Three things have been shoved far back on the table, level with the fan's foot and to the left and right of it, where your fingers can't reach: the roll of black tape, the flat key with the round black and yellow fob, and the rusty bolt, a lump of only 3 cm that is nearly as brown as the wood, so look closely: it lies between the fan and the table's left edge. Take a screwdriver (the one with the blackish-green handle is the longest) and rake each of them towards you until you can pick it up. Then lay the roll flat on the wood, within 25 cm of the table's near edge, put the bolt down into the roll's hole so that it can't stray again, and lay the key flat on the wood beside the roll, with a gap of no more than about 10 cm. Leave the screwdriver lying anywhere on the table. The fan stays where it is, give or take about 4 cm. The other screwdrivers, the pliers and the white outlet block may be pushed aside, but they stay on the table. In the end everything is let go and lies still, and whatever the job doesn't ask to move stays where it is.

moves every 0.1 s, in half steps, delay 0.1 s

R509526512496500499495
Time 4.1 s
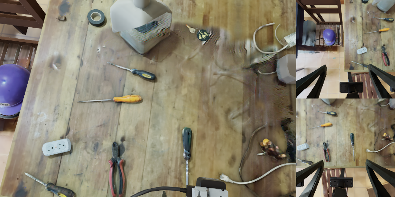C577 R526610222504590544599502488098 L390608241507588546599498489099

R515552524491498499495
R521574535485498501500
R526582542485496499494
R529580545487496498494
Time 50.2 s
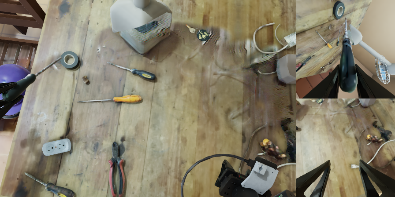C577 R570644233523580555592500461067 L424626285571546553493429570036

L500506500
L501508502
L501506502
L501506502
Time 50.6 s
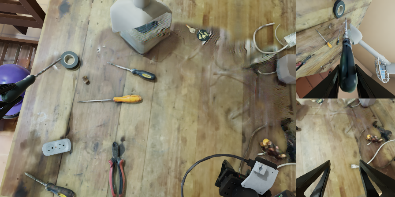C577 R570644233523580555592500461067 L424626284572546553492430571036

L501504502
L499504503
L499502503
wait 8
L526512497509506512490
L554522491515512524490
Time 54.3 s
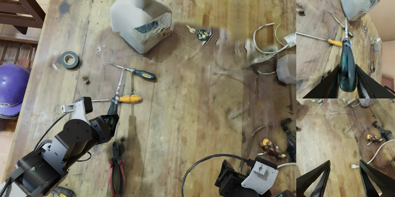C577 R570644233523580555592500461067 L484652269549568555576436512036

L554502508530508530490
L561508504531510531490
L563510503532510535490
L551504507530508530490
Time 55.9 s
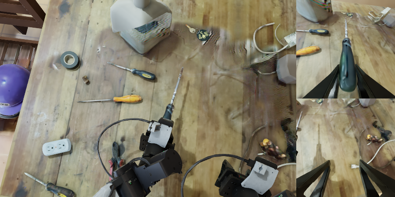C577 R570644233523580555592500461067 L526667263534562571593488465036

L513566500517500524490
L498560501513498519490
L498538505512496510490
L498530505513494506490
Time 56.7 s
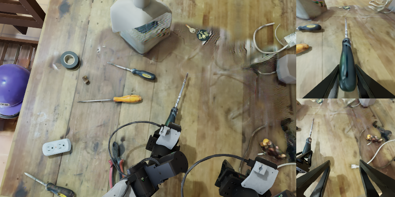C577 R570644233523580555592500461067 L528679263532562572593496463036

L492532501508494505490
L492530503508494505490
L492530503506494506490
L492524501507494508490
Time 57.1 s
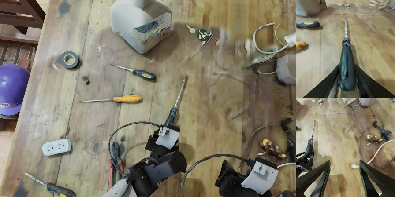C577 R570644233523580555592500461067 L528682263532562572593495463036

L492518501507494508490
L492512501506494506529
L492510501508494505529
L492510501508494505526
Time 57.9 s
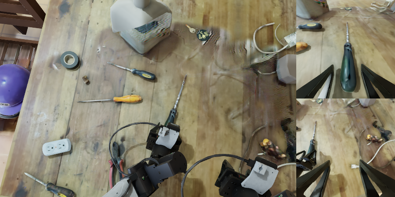C577 R570644233523580555592500461067 L527682264530559575594497465064

L494516496498500507500
L497506499
L497504499
hold
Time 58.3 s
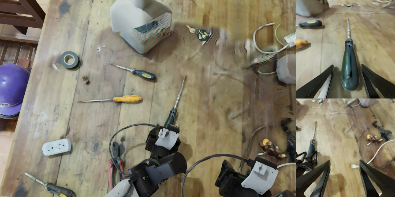C577 R570644233523580555592500461067 L526684263527560575594500465064

L503496501
L503494501
L503496501
L503496501
L503496501
L503496501
L503496501
L503496501
L503496501
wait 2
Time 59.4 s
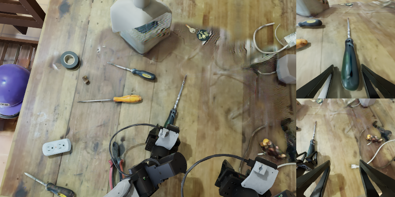C577 R570644233523580555592500461067 L526684263527560575594500465064

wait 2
R488506507502500499500 L498470501
R475514513506500498500 L495440504
R466518519509500497500 L493414505
R462512524514500493500 L478398516499500496505
R467500531520502491500 L461384529498500494505
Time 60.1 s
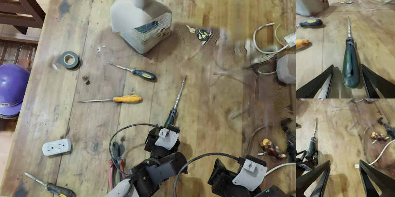C577 R563651234521580556593502463067 L525680263526563573593503464067

R477490530519504489500 L458388536499498492500
R479490531519506489500 L437416548498496494506
R481490530519506489500 L425450551496498499506
R479494529520504491500 L417474547492500503500
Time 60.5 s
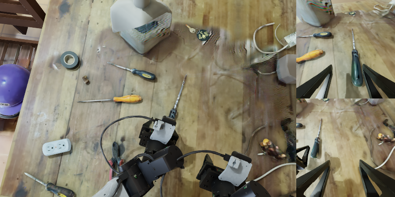C577 R558653237523577560593501464067 L518670269526563574594500466074

R487490524516504492500 L440474534
R487488524516506492500 L445460537496500495507
R484488525518506491500 L446448539497502492507
R475496526518504491500 L435444543497500492500
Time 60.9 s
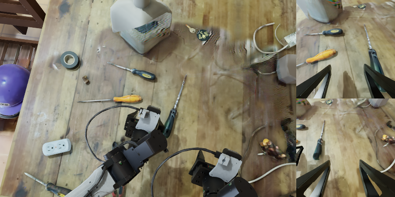C577 R553656240524573564593501464067 L506672276523568570594502467080

R484492521516504492500 L444446539500500494500
R485488524516506492500 L441448543500500494506
R486488526518506491500 L441454538498502494506
R477492530520504491500 L431456540497502497500
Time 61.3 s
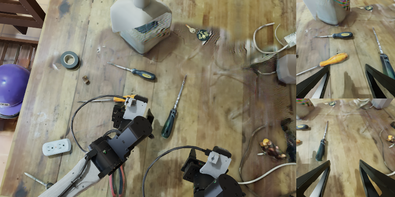C577 R548658243524570567594501465067 L497669283522569569595501469085

R485492523517504494500 L443456536
R487490524519506493500 L439456537499500496507
R486490526519506493500 L438458533497502497507
R476500528519504493500 L428460537495502498500
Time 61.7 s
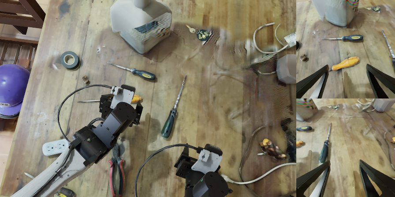C577 R544660246526566571594501465067 L487667290521571567595501470092

R483498523515504495500 L439460531
R485500524515506495500 L437460531497500497506
R484502525515506495500 L439460531497502497506
R475508526517506494500 L433458537495502498500
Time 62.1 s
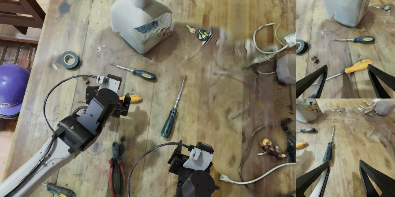C577 R540661248526562574594501466067 L478667295519574565596501471097

R484506521513506495500 L444454533
R487502522515506495500 L441452538
R485498524517508494500 L443462537501502496500
R478504527519506493500 L437468542499502496500
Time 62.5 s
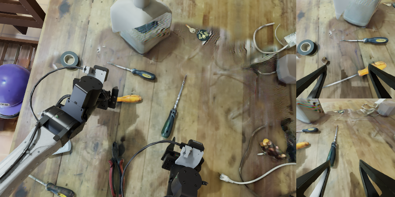C577 R535664251527558576594500466067 L467667302518576562596501472097

R484504521516506496500 L449468535
R487500522516506496500 L446478539499502498500
R485496524518508496500 L445496537496502499500
R476502528519506495500 L438506541494502500500
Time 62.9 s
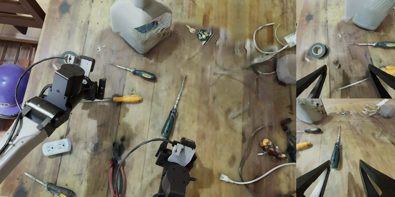C577 R532666254528555579594500466067 L459663308518576563596500473097

R482502519516506496500 L446514534494502500500
R485500518516506496500 L439526533490500502500
R485494523519508495500 L439528533490502502500
R477500525519506495500 L438524540492502501500
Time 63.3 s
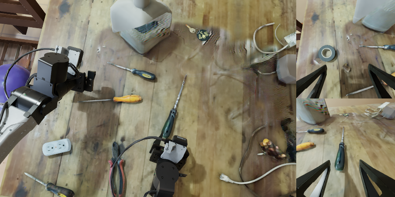C577 R527668256529551581594500467067 L449665315516578561597500474097

R482502519516506496500 L445518530494502500500
R496492512514506497500 L450516527494502500500
R505482509512508498500 L463514520494502500500
R508486504510506498500 L469512520494504500500
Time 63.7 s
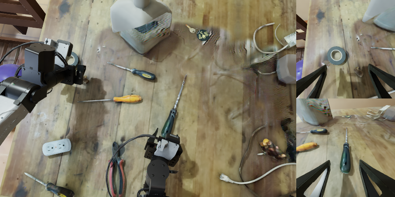C577 R525670258530548583594499467067 L440667321515579560597501475097

R505492502506506500500 L469514515493502498500
R503492501506506500500 L471514513493502498500
R504494501504504501500 L476514509493500498500
R503496501 L479512507
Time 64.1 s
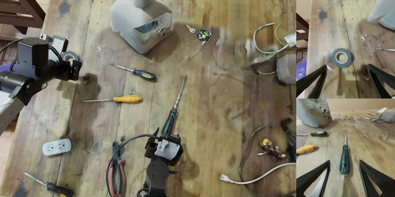C577 R525669259531546583594500465067 L436669324514580558597501475097

L483512506
L481510507
L480510509
L482508509
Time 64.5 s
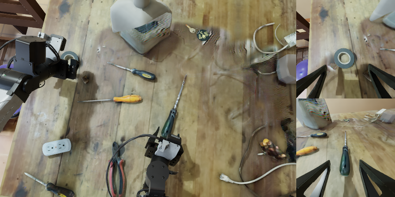C577 R525669259531545584594500465067 L434669325514581557597501475097

L487506505
L492504503
L496504501
L496504501
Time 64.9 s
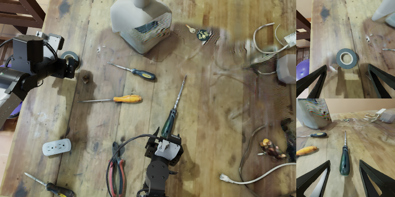C577 R525669259531545584594500465067 L433670326514581557597501475097

L496506501
L496504501
L496504501
hold
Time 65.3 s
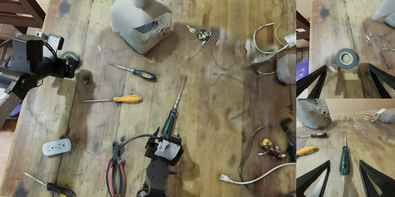C577 R525669259531545584594500465067 L433670326515581556597500475097

hold
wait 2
R503524508500502500494
R507542512500502500494
R508548516
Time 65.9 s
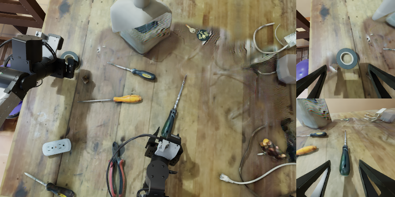C577 R525673259531547582594500465062 L433671326515581556597499475097

R507518519506502500500
R507496525513502500492
R508490529515502499492
R510498526513502500495
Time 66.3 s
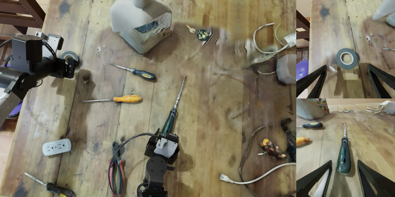C577 R525680259531549581594499465055 L433670326515581556597499475097

R509498524510502498500
R509494524510502498500
R510490526510502498500
R509492524510502498500
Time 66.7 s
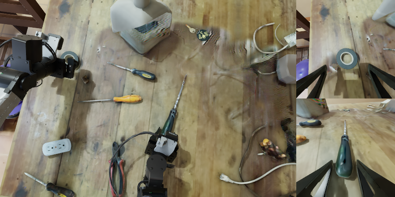C577 R526683261531549582593499465054 L433670326515581556597499475097

R510496522508502499500
R509494518506502500500
R509494514
R507494508
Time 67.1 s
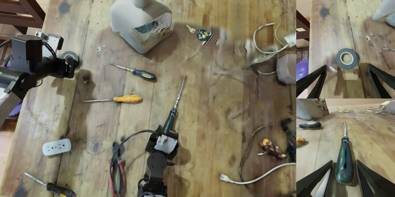C577 R526683262532547583593500464054 L433670326515581556597499475097

R505494509
R505494509
R505494509
R505494509
R502496506
hold
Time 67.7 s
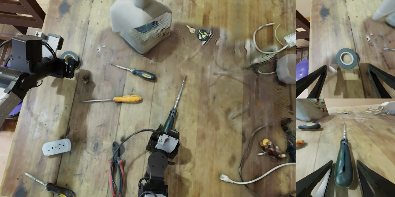C577 R527683263532546583593500463054 L433670326515581556597499475097

hold
hold
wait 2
R498500501502500499460
R498500501502500499460
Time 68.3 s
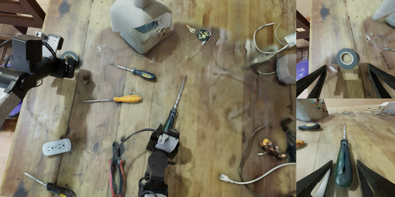C577 R527683263532546583593500463036 L433670326515581556597499475097

R500498500502500499464
R500498500500500500466
R500498500500500500466
R500498500500500500466
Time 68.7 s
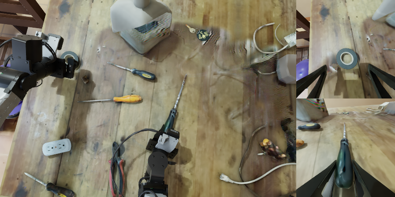C577 R527683263532545583593500463035 L433670326515581556597499475097

R501456504
R501412508
R503396533503496503490
R507392561510494505490
R508432582509492507490
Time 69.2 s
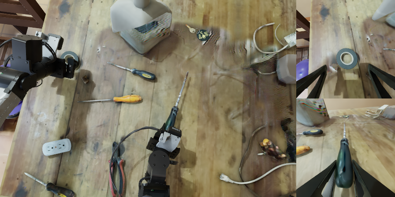C577 R528669270532543584593502464035 L433670326515581556597499475097

R507470583504490511490
R503492573502490510490
R502500576502488512490
R503494580504488511490
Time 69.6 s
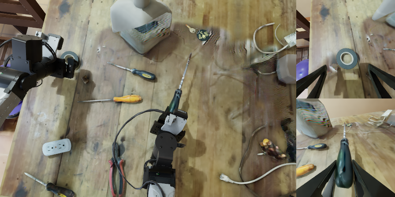C577 R530669280528544585594506467035 L433670326515581556597499475097

R504482582510488511490
R503474586512488510490
R504474588512488510490
R503476584510488511490
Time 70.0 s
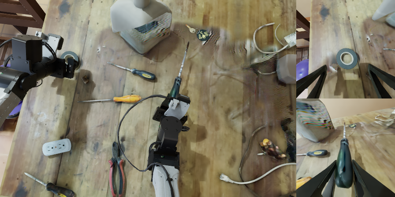C577 R531669293522543588595511471035 L433670326515581556597499475097

R505478585510488511490
R505480585509488512490
R504482577508490510490
R504496575503490509490
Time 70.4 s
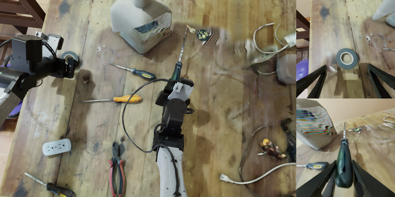C577 R533668307517541590595517475035 L433670326515581556597499475097

R505508573501490508490
R505510560501492508490
R506520545496494508490
R504520535494496506490
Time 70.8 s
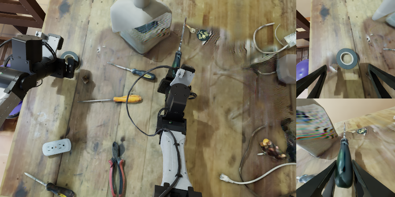C577 R534672316513543589595519477035 L433670326515581556597499475097

R505516537495496504490
R505508530
R504506522499498503490
R502504516499498503490
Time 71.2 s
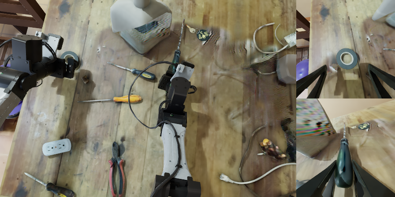C577 R534678320512548587595520476035 L433670326515581556597499475097

R502500516
R504498516501498502490
R504496516
R504496516501498502490
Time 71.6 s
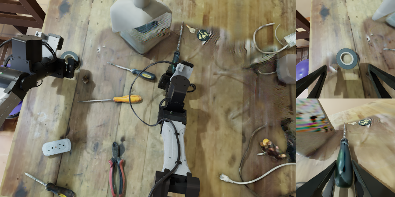C577 R534680321512549586595520476035 L433670326515581556597499475097

R502500512
R502500510
R502500506
R501500504
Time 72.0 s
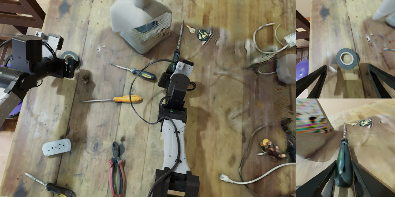C577 R535680322512549586595520476035 L433670326515581556597499475097

hold
hold
hold
hold
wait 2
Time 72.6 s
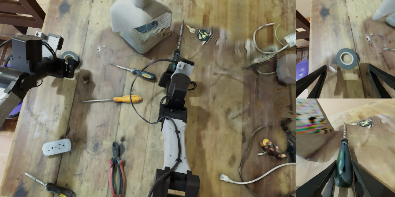C577 R535680323511549587595520476035 L433670326515581556597499475097

hold
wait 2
R506500500496502501490
R515502501492506503490
R530502500491512503490
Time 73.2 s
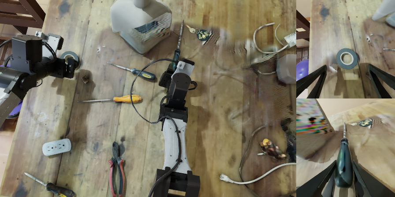C577 R535680324511550586595521476035 L433670326515581556597499475097

R543506495488518502490
R557508494490526502490
R568510493490532502490
R554512491492528501490
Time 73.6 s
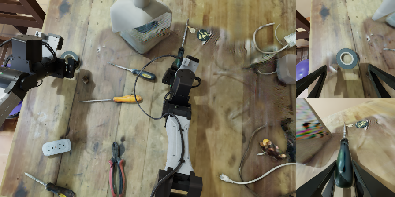C577 R540679325515552584592523469035 L433670326515581556597499475097

R552512490491526499490
R548512491493526498490
R549510493493526498490
R542510491493522498490
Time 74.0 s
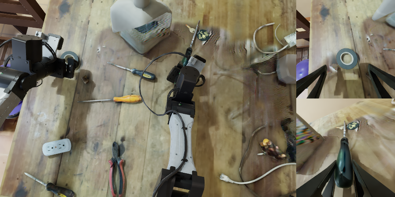C577 R546679325522554581589523461035 L433670326515581556597499475097

R539510490493520498490
R537508491495518498490
R535508492495518498490
R536508493495518498490
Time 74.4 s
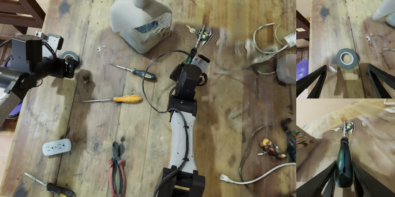C577 R549680325527555579586523455035 L433670326515581556597499475097

R536508493495518498490
R536508493495518498490
R531506491495514498490
R524506489495512498490
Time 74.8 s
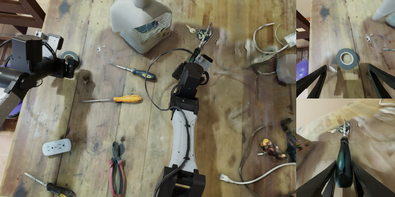C577 R552680326530555578585523452035 L433670326515581556597499475097

R519506489497510497490
R516506490497510497490
R516506490497510497490
R516506490497508497490
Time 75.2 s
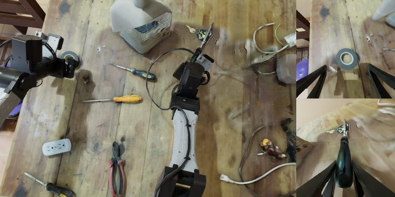C577 R553680325531556577584522450035 L433670326515581556597499475097

R514506491497508497490
R510506492
R504504494
R503504497
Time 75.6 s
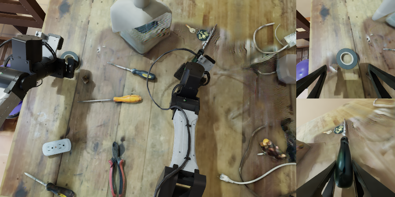C577 R554680325534556575582521447035 L433670326515581556597499475097

hold
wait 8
R497476497504498516490
R496448495505496532490
R493426492508496546490
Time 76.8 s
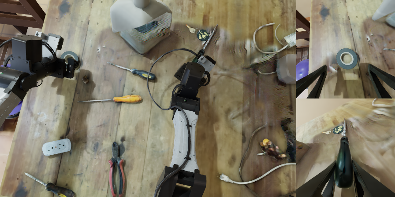C577 R555680325532557576582524448035 L433670326515581556597499475097

R488402491509498554490
R482386496512500557490
R473376501515502558490
R467378508517502558490
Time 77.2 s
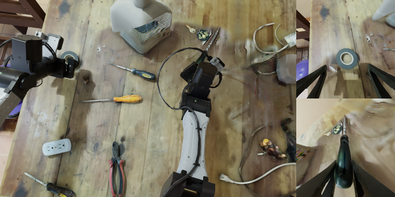C577 R556675322518563576569547445035 L433670326515581556597499475097

R463378509519502559490
R462382512521504558490
R462384512523504558490
R462384512521506558490
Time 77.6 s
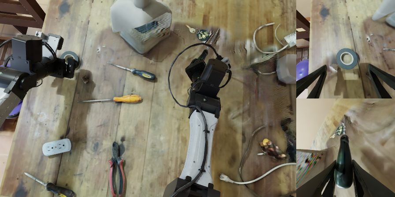C577 R555669323507562578550565443035 L433670326515581556597499475097

R462382512521506558490
R460382512520506556490
R462386514520508556490
R462386514520508556490
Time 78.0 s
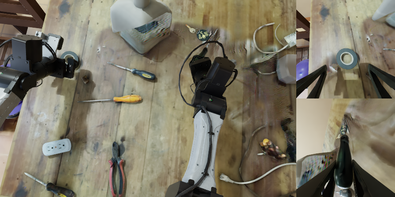C577 R553664324499559580530577444035 L433670326515581556597499475097

R462386514519510557490
R464388513519512557490
R464392513519512557490
R464398513518514555490
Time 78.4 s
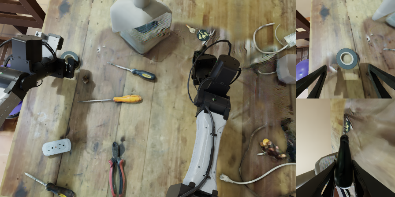C577 R552658325493555583504584445035 L433670326515581556597499475097

R464400513518514555490
R464406513516516556490
R464412513516516556490
R465422510515514552490
